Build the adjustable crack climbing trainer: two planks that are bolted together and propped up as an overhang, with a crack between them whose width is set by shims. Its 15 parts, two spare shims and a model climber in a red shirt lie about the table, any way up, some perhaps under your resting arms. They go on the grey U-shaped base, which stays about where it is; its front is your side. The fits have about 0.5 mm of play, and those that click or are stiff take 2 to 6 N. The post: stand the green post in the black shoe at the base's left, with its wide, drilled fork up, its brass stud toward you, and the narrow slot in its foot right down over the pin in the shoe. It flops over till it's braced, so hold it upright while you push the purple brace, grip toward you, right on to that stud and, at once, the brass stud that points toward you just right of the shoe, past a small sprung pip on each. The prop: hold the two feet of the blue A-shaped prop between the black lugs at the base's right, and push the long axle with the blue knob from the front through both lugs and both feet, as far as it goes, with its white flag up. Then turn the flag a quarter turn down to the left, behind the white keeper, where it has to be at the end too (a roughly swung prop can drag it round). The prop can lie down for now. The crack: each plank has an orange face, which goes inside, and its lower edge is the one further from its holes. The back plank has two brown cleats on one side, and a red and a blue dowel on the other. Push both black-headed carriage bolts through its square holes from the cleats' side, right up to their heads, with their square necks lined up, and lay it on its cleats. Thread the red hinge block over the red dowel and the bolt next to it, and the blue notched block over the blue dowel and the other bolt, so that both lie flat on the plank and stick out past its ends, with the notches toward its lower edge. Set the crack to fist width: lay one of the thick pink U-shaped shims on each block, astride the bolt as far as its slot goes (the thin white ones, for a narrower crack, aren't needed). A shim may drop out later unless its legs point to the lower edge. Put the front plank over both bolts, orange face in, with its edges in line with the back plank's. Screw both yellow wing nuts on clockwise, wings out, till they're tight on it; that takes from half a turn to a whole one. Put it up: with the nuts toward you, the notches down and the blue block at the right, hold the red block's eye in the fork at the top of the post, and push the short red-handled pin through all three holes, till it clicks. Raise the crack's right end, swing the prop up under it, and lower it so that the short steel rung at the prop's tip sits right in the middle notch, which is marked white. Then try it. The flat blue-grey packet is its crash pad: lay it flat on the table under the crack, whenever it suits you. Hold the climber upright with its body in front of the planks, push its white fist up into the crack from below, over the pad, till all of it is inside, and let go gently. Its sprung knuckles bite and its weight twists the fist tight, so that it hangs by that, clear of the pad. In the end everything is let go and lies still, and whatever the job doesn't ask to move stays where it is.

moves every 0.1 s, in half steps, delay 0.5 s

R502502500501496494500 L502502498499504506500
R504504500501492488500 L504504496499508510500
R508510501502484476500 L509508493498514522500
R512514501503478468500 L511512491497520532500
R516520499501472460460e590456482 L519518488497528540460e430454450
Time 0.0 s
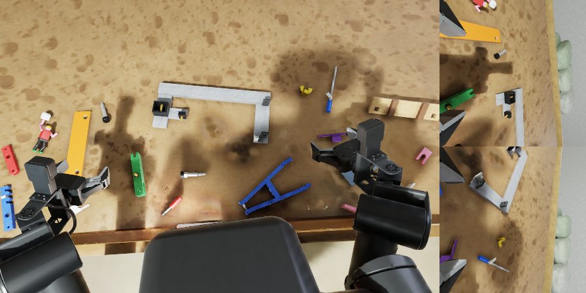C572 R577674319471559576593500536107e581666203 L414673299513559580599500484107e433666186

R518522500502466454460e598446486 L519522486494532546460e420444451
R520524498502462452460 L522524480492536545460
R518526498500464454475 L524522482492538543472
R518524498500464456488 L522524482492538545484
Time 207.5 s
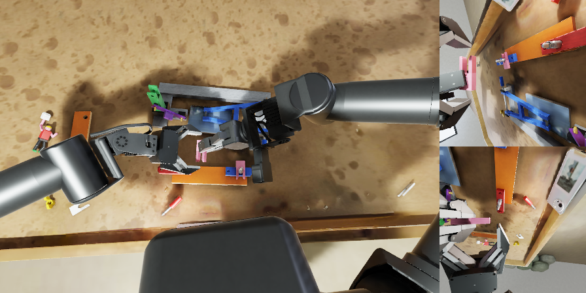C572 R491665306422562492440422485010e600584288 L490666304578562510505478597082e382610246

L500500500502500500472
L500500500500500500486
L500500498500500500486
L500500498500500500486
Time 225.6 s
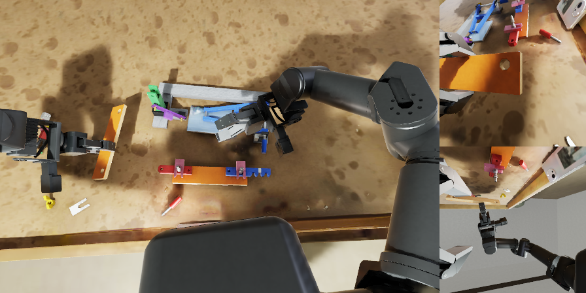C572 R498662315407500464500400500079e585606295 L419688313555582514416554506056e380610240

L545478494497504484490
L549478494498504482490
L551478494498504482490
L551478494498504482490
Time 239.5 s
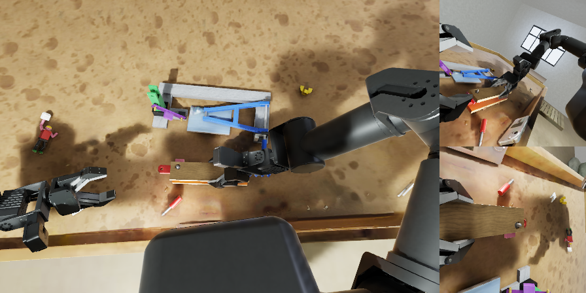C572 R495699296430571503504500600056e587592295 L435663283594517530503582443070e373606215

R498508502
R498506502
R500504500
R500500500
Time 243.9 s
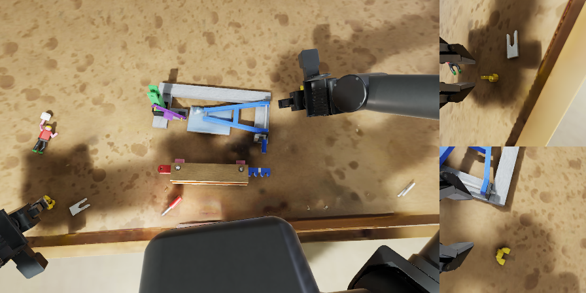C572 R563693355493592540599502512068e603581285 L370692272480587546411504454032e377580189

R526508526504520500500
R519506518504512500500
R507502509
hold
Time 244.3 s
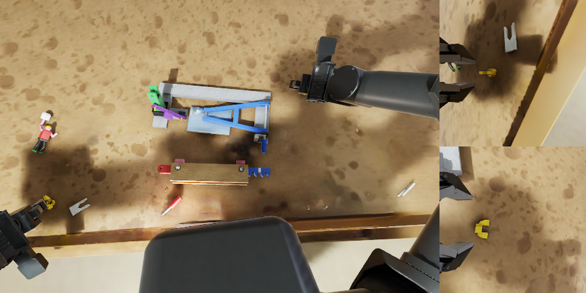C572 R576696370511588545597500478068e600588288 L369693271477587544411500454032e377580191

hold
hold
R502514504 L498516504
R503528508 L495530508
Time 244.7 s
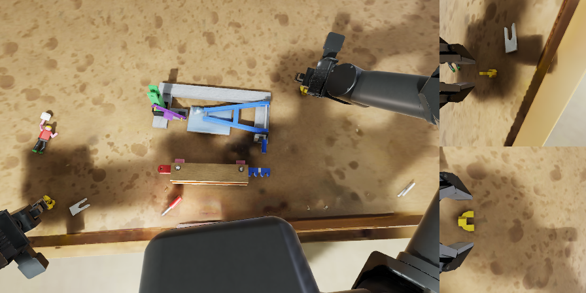C572 R581697375517587547594500465068e599592289 L369693271477586545411500454032e377580191

R503540510 L495542508
R503542510498498500500 L495546510
R503538506 L497540508
R503532506 L498534504
R501528506 L498528504
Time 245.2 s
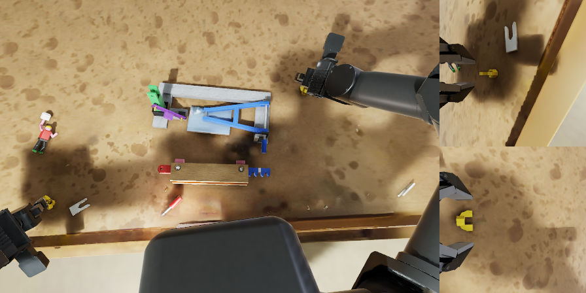C572 R582699376518586547594500465068e598594290 L369695272477586545411500454032e376582192

R502526504 L498526504
R500514502 L500516502
R498506500 L500506498
R498500500500500500460 L500502498498500500468
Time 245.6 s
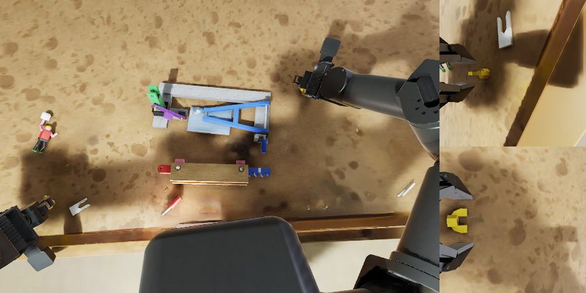C572 R583706378517587547594500466068e594599292 L368702275477586545411500454032e374587196

R500500500500500500460 L500502498498500500468
R500500500500500500471 L500500498500500500481
R500500500500500500486 L500500498500498500494
R500500500500500500486 L500500500500498500494
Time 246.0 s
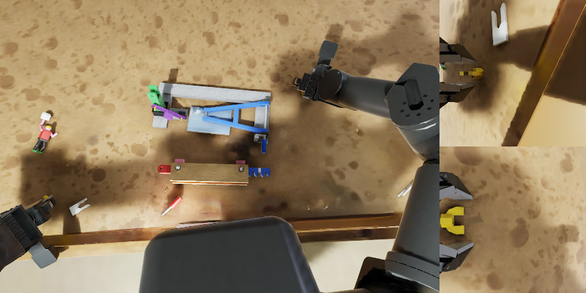C572 R583710379517587547594500466068e592603293 L367706275477586545411500454032e374590198

R500500500500500500486 L500500498500500500494
hold
hold
hold
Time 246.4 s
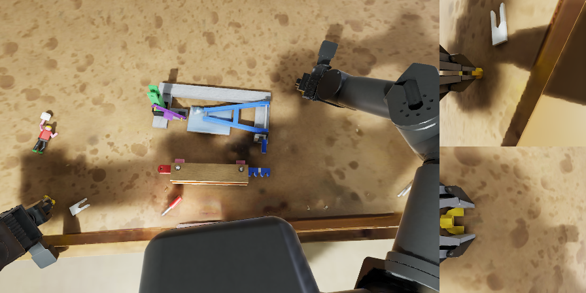C572 R583710379517587547594500466043e592603293 L367706275477587544411500454007e374590198

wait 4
R500486500 L500486500
R500472500 L502472500
R498468496496494502490 L516468505498506500494
R499472490494490503490 L529470509496510500494
R494476479492480505490 L561472513496520500494
R489478469487470507490 L585472517494526499494
R486474459483460511490 L613470520492532497494
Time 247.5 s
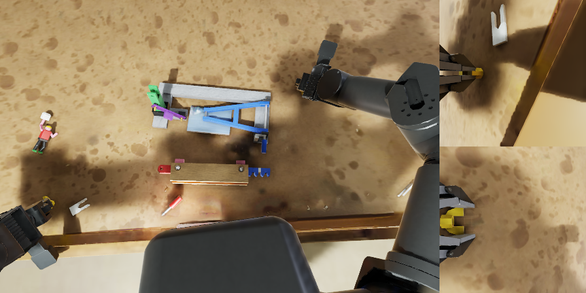C572 R582709378517587547594500466043e592601292 L367705275477587544411500454007e374589198

R482468454483452513490 L630468525494536497494
R482464452485450515490 L634470528496534498494
R480466450487450515490 L628474527498532498494
R482468448488450517490 L614478524498528498494
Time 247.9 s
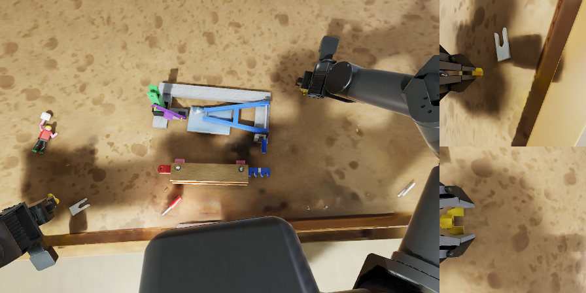C572 R580704374507591542598501480043e596595291 L379699276483589543406498465007e374587197

R481468446490450519490 L603480519498526498494
R482468448494450520490e532486479 L587484518500522498494
R480468448496450522490e532492477 L577486517500520498494
R474468448498452526490 L567488514498516498494
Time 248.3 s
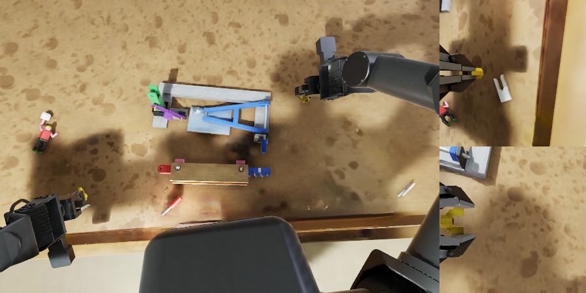C572 R575698365486594530599510513043e599589289 L401694279492591542401498486007e374590200

R474468448502452528490 L559488513500514498494
R479472446503454530490 L559490513500514498494
R481472444503454530490 L563490512500516498494
R481472444505456531490 L561490513502514498494
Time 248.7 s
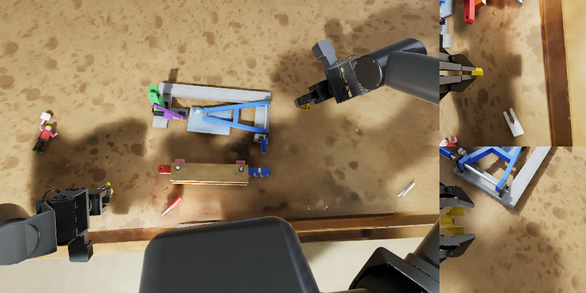C572 R569692352461591512581527552043e604584285 L422691283501591541400499504007e373598208

R479472446507458533490 L555490511500512498494
R481476446509460533490 L557490509500514498494e513550535
R480478448509464533490 L559490513502516500494e517556538
R484482458508472529490 L564498506498514498494
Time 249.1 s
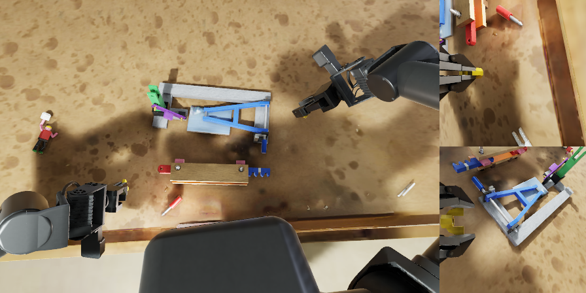C572 R563685341441580496549540577043e610585280 L434689285506592540401500514007e373605215

R489486467506480523490 L564496508498514498494
R494492477505486516490 L557492511500514498494
R497496486503492510490 L555492511502514498494
R501498494 L559492511502514498494
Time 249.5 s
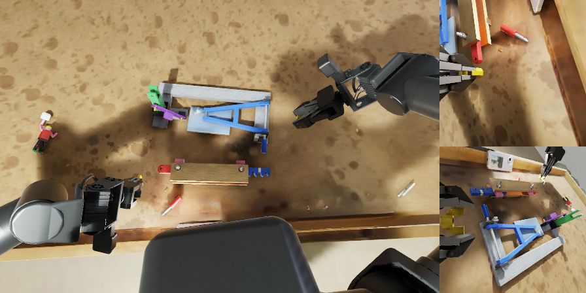C572 R558679330427565480512542590043e615588277 L445687287509591540403500524007e376613223

L565494510500516498494
L565494510500516498494
L563492512502516498494
L567492512502516498494
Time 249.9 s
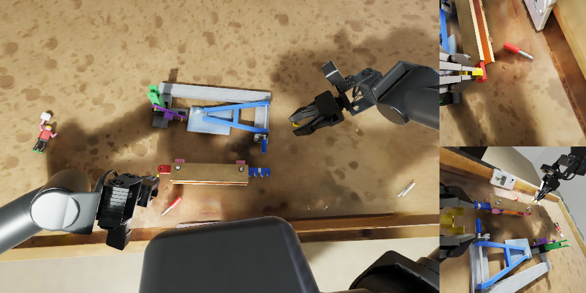C572 R556676325422556474497539592043e616591276 L456686288514591538405501532007e379621231

L571494512502518498494
L579494511502520498494
L583492513502522498494
L595492514504524496494
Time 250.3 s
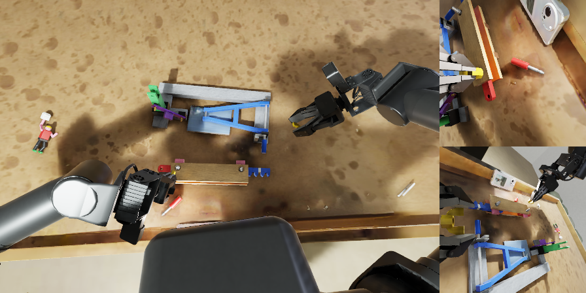C572 R556676325421556474497539592043e616592275 L468685290518591537409502541007e386628240

L601492517504526496494e579526559
L609494516504530496494e587524560
L615494518506530495494
L599496513506526497494
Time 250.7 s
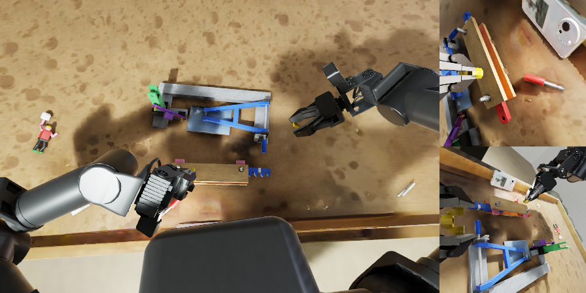C572 R556676324421556474496539592043e617592275 L483684292524590535415502553007e396633251

L580498509506524497494
L552500507504518498494
L532500505502512500494
L516500503
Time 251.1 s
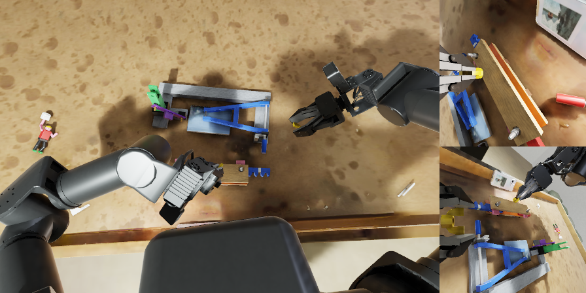C572 R556676324421556474496539592043e617592275 L503683295533589533427502568007e410637262

L506498501
hold
hold
hold
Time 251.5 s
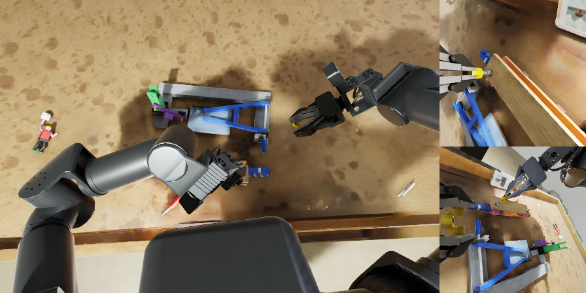C572 R556676324421556474496539592043e617592275 L518683297540587530438501579007e422638269

L498504502
L498508504
L498510502498500502494
L498510500
L500510500
L500510500
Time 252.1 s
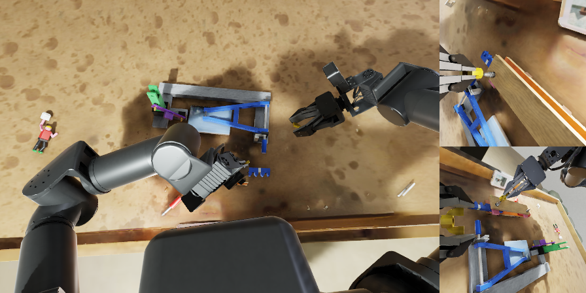C572 R556676324421556474496539592043e617592275 L519683298540587530439501579007e423637270

L500510498
L500510498
L500512498
L500512498
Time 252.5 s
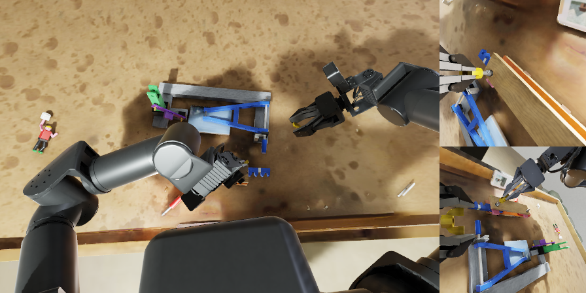C572 R556676324421556474496539592043e617592275 L518685298539587530439501579007e423637270

L500510498
L500510498
L500510498
L500510498
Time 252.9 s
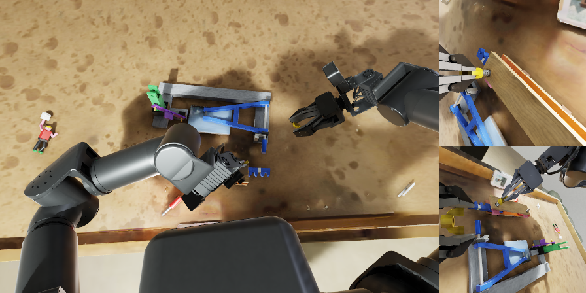C572 R556676324421556474496539592043e617592275 L518687298539587530439500579007e424638269

L500510500
L500508500
L500504500
hold
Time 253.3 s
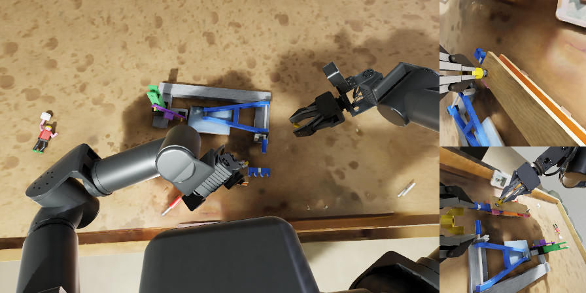C572 R556676324421556474496539592043e617592275 L518688298539587530439500579007e424639269

hold
hold
L500500500500498500514
L500500500500500500514
